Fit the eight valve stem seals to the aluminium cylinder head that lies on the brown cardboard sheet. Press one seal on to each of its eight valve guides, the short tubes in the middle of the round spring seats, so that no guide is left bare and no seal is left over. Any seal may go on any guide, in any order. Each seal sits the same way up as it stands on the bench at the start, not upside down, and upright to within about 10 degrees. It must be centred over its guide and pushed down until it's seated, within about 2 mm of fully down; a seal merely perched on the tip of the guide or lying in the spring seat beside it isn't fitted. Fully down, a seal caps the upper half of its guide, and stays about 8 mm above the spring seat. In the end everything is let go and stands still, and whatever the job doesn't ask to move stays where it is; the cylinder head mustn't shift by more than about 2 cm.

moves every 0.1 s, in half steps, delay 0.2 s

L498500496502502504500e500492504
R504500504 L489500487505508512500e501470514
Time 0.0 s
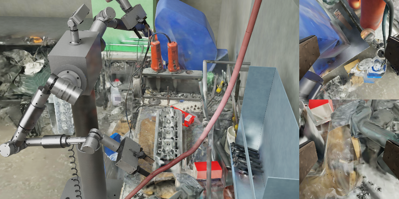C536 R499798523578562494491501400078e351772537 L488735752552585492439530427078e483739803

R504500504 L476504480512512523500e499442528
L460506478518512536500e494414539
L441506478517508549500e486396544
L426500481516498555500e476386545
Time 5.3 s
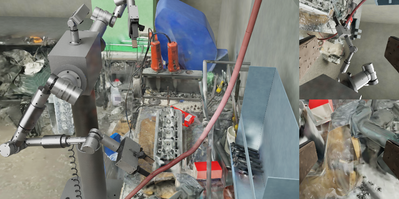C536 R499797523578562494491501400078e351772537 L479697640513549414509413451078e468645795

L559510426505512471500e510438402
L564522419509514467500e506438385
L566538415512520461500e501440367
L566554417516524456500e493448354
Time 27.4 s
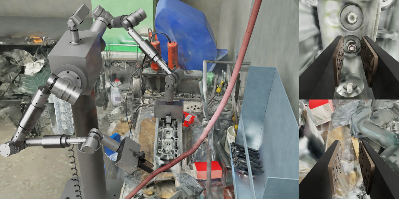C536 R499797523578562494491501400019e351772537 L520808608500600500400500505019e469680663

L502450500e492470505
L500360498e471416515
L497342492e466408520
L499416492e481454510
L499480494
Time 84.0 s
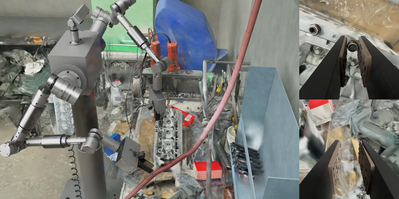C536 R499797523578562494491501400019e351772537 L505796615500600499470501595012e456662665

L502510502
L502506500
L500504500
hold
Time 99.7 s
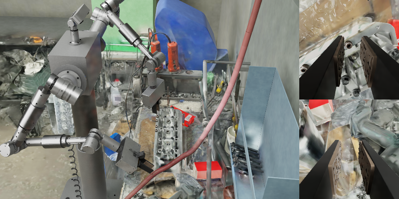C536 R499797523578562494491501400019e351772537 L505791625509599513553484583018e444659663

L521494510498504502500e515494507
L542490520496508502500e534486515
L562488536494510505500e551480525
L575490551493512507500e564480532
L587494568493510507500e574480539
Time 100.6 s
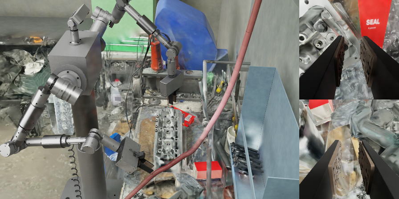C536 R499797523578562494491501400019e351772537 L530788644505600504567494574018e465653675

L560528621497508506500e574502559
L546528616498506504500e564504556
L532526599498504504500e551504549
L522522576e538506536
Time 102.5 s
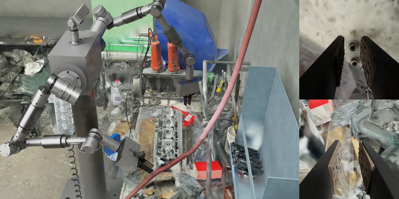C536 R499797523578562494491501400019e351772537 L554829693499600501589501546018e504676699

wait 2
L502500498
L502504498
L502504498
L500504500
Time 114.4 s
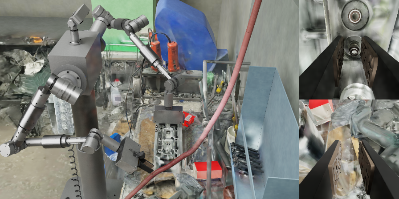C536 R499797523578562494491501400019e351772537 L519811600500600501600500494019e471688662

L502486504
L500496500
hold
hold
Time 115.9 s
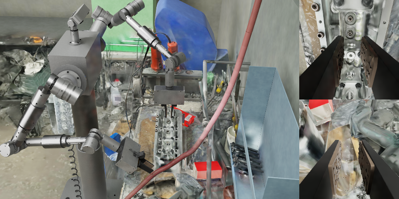C536 R499797523578562494491501400019e351772537 L520783602500600500600500494019e468668667

L625538640496500500500e570486551
L633552678e581490564
L621562705e584494574
L594568718502496500500e578496579
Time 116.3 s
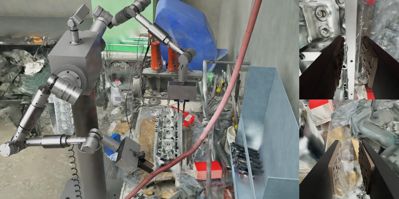C536 R499797523578562494491501400019e351772537 L537788620500600498600500492019e477667673

L563564705502494500500e566500574
L535552667502496502500e550502559
L514532601e530504537
L504512536e512502515
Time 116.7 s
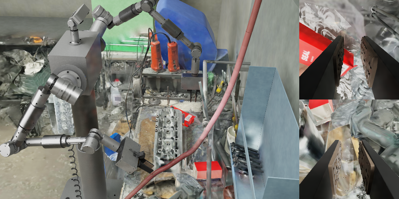C536 R499797523578562494491501400019e351772537 L559803670500600500600500493019e493666689

L501504506
hold
hold
hold
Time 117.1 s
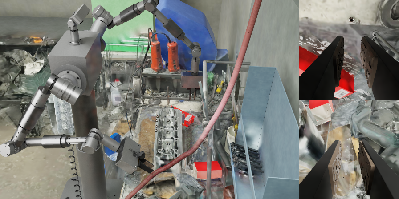C536 R499797523578562494491501400019e351772537 L559808679499600501600501495019e498668694

L502544516e514528503
L499626548e544580514
L494642559502496500500e546590519
L488576535e523548512
L493518509
hold
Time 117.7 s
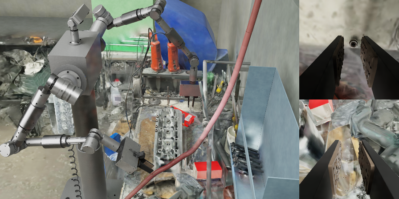C536 R499797523578562494491501400019e351772537 L559827687499600501600501495019e504679696

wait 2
L500502498
L500504498
L500504498
L500504498
L500504498
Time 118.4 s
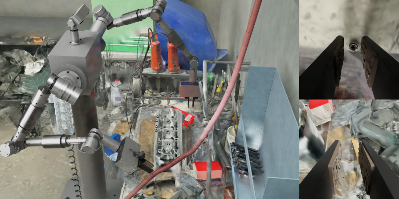C536 R499797523578562494491501400019e351772537 L559829688499600501600501496019e504680696

L500504498
L500506498
L500506498
L500504496
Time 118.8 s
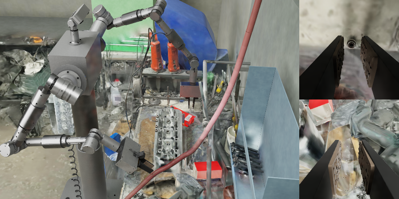C536 R499797523578562494491501400019e351772537 L560829687500600501600500496019e504681696

L500504498
L498504498
hold
hold
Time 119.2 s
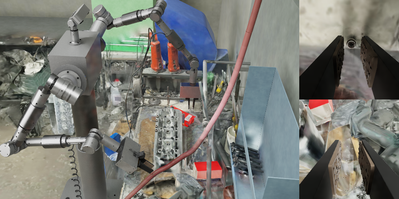C536 R499797523578562494491501400019e351772537 L560830686500600501600500496019e504682696

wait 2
L498504504
L497506510
L498510504
L502512498
L500512498
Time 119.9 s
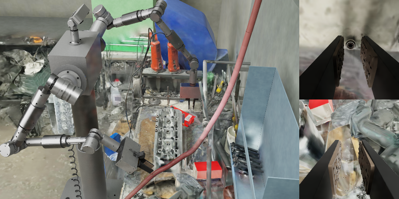C536 R499797523578562494491501400019e351772537 L560831687500600501600500496019e504682696

L500510500
L500506500
L500504500
L500502500500500500489
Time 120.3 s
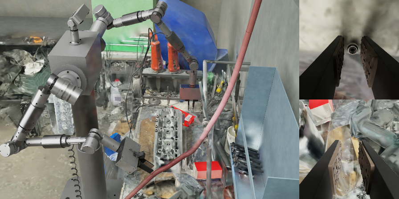C536 R499797523578562494491501400019e351772537 L559833687500600501600500496019e505684696

L500502500500500500489
hold
hold
hold
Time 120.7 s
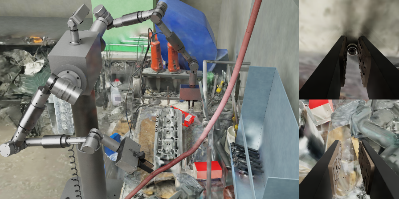C536 R499797523578562494491501400019e351772537 L559833687500600501600500496012e505684696

L500492502500500500504
L501484506
L500482504
L502482502
L502480502
L500478500
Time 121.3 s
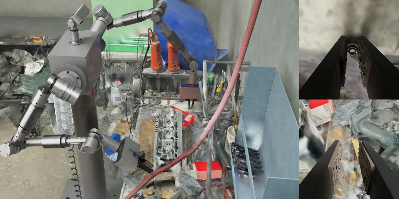C536 R499797523578562494491501400019e351772537 L559832687500600501600500496012e505683696

L500478500
L502478500
L502478500
L500478500
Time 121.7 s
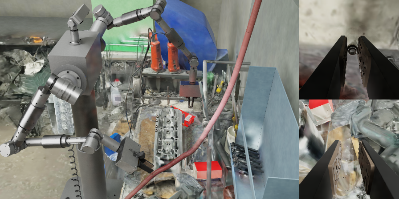C536 R499797523578562494491501400019e351772537 L559827687500600501600500496012e504679696

L500488498
hold
hold
hold
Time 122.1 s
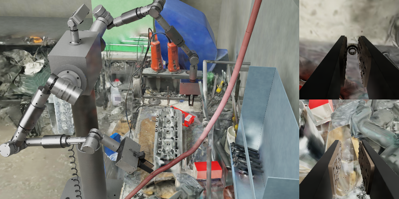C536 R499797523578562494491501400019e351772537 L559824686500600501600500496012e503676696

L498484476498502500500e493490493
L485446407494502501500e467468469
L459398335492500501500e431444439
L429364292494504501500e397428420
L398352289496506498500e375426418
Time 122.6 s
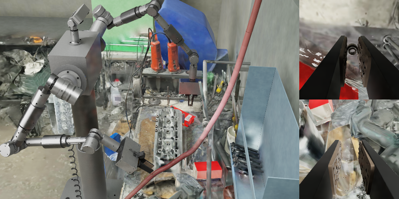C536 R499797523578562494491501400019e351772537 L556816675498600499600502497012e497672692

L375360314502504498500e362434426
L371382354506502497500e367450439
L390416403508502497500e391468457
L432450449506502497500e431484475
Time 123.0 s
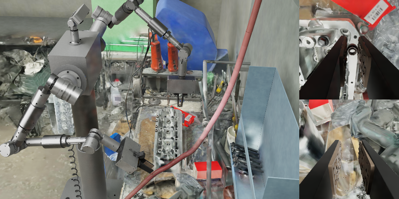C536 R499797523578562494491501400019e351772537 L533786632498600497600501496012e473658676

L476480482e473494491
L496498496
hold
hold
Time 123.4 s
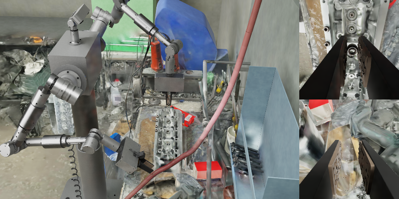C536 R499797523578562494491501400019e351772537 L521777621500600499600500494012e460654671

hold
L504534500e511520493
L510612499e538562480
L504670500e555596472
L492644505e542582480
L491566507e519538492
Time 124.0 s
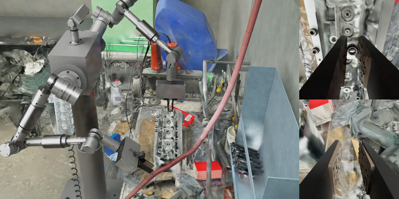C536 R499797523578562494491501400019e351772537 L523792621501600500600499495012e463661669

L498512500
hold
hold
hold
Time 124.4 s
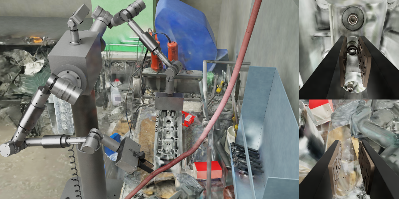C536 R499797523578562494491501400019e351772537 L521807623499600501600501495012e468670666

L500502498
L498504498
L498504498
L498504498
L498506498
L498506498
L498504498
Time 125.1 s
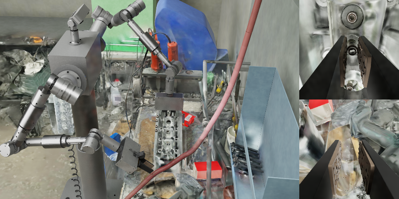C536 R499797523578562494491501400019e351772537 L521807622500600501600501495012e468671666

L498504498
L498506498
L498504498
L498504498
L498504498
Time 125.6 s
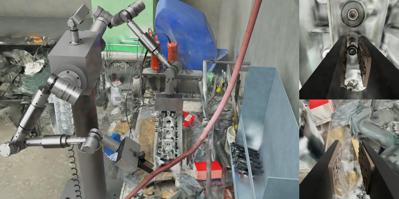C536 R499797523578562494491501400019e351772537 L521807622500600501600500495012e468671666

L498504498
hold
hold
hold
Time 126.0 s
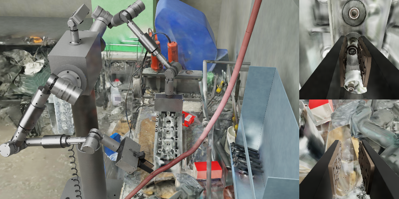C536 R499797523578562494491501400019e351772537 L521808621500600501600500495012e468672666

hold
L504502502
L506502501
L506500503
L504500502
L500502500
L500504500
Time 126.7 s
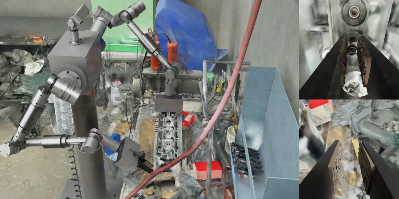C536 R499797523578562494491501400019e351772537 L521808621500600500600500495012e468672666

L500506500
L498506500
L500504500
L500504500
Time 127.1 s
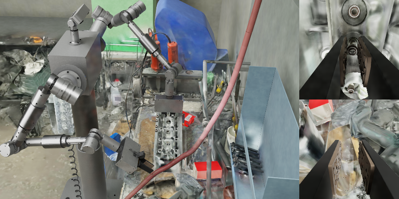C536 R499797523578562494491501400019e351772537 L521809621499600500600501495012e469673666

L500504500
L500504500
L500506500
L500506500
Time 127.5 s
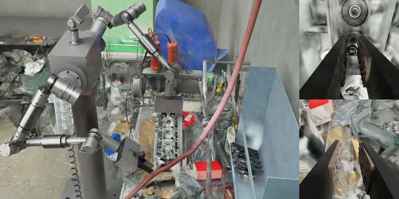C536 R499797523578562494491501400019e351772537 L521810621499600500600501495012e469673665

L500506500
L500504500
hold
hold
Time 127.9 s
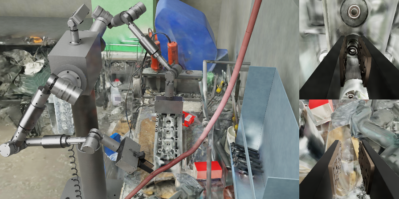C536 R499797523578562494491501400019e351772537 L521811621499600500600501495012e469674665

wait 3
L500500500500500500514
L500500500500500500507
hold
hold
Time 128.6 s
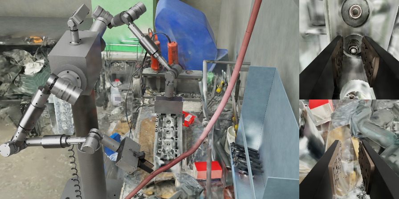C536 R499797523578562494491501400019e351772537 L521811621499600500600501495020e469674665

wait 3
L498492500
L496486502
L498480504
L501478506
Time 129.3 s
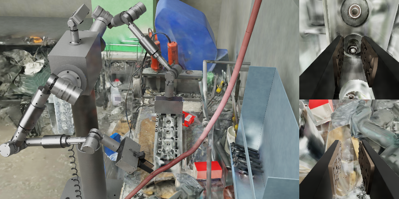C536 R499797523578562494491501400019e351772537 L521811621499600500600501495019e469674665

L500486504
L500496502
hold
hold
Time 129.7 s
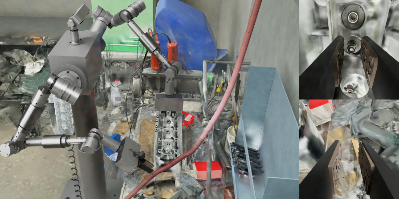C536 R499797523578562494491501400019e351772537 L521808622500600500600500495019e468670666

hold
L504458500e488476505
L504380502e465430516
L500366502e458422520
L502428498e477460512
L502482498
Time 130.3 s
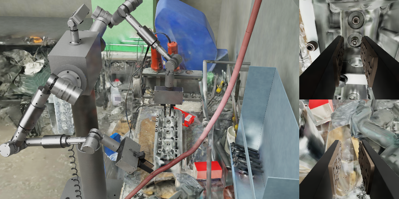C536 R499797523578562494491501400019e351772537 L520797623498600501600502495019e465664668

hold
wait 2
L517490524e503490508
L551466587502500496500e509462529
L572446654e514432555
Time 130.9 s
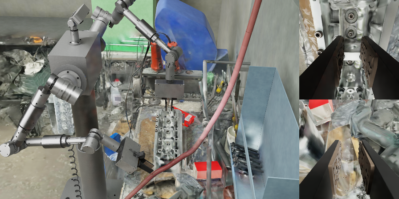C536 R499797523578562494491501400019e351772537 L521786622500600500600500494019e462658669

L561440681e515422571
L529452664498498502500e513430569
L506472602e507456550
L500488536e504484520
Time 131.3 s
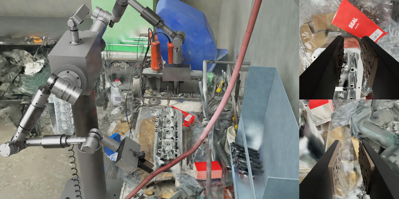C536 R499797523578562494491501400019e351772537 L532779652501600501600499493019e465647679

L501496506
hold
hold
hold
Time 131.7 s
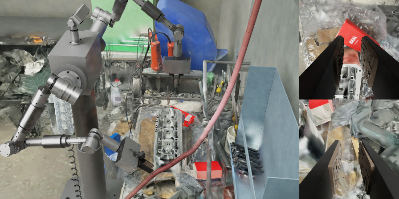C536 R499797523578562494491501400019e352772537 L533775666500600501600501495019e466641685

R505496508500496500500e506504497
R515488529498486502500e523518488
R528476553494472503500e548534475
R536460577492460501500e571544467
R536448593488450501500e591550463
R528436602484442498500e611550461
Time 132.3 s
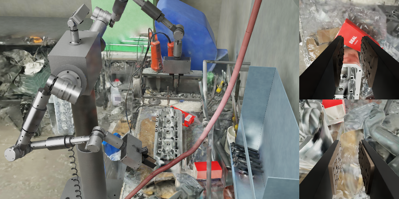C536 R503795532577564504506499400019e359777534 L533775666500600501600500495019e466641686

R518428603479438496500e621544462
R504426598475436494500e631536465
R493428587475436490500e626524473
R485436570475442488500e616514478
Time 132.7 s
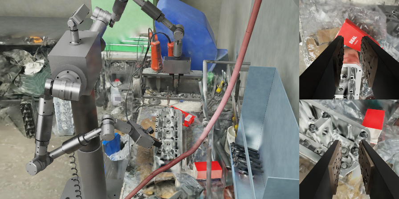C536 R507782554570566528549485414019e382787526 L533775666500600501600500495019e466641686

R481446552477452490500e601506484
R483460534483464492500e579502490
R490476519489478493500e544500496
R497492506496492498500e518500498
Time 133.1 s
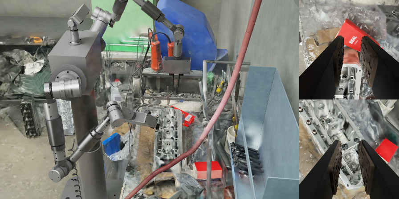C536 R504769568559568543577468444019e405790522 L533775666500600501600500495019e466641686

R500498500
hold
hold
hold
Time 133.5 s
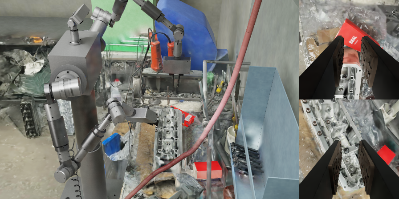C536 R503767569558568544579465451019e410790521 L533775666500600501600500495019e466641686

hold
R501508508500498502500e504500502
R505524530499490510500e531500507
R508544558494482521500e568498513
R506558580489476529500e596494518
R501566588479470534500e613486525
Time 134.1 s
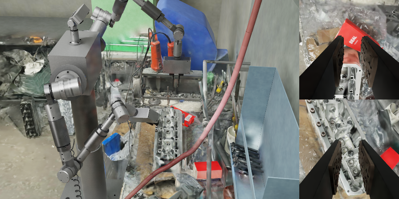C536 R503771574551572547584469455019e415790522 L533775666500600501600500495019e466641686

R498568583469468535500e624476530
R497562567461470532500e624464534
R496554545452474527500e618456536
R500540522450480521500e608452535
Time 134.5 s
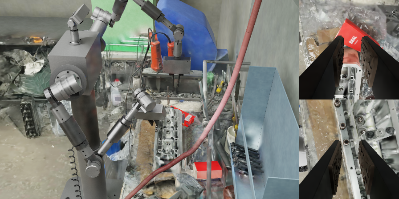C536 R503784589524587542596486475019e436787527 L533775666500600501600500495019e466641686

R507524505453486515500e590452533
R510512497461492510500e567460527
R508502495476496504500e540474516
R504498498492498501500e515490505
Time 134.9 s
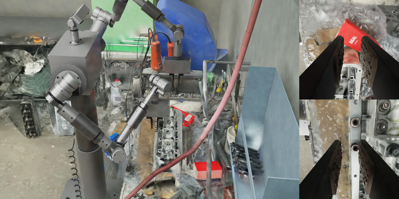C536 R503794595502600507600499494019e459778534 L533775666500600501600500495019e466641686

hold
hold
hold
hold
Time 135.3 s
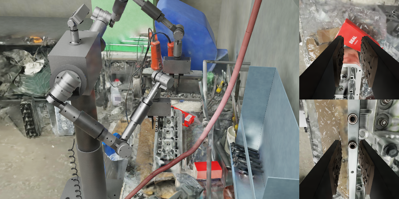C536 R503794594500600500600500495019e463775536 L533775666500600501600500495019e466641686

R502504500
R502506500
R502506502
R502506502
R502506500
R504506500
R504506500
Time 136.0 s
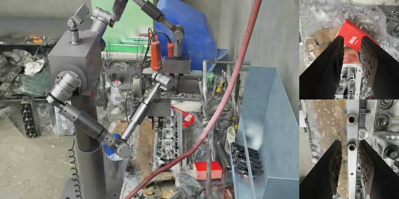C536 R504796594500600500600500495019e463775536 L533775666500600501600500495019e466641686

R502508500
R502506502
hold
hold
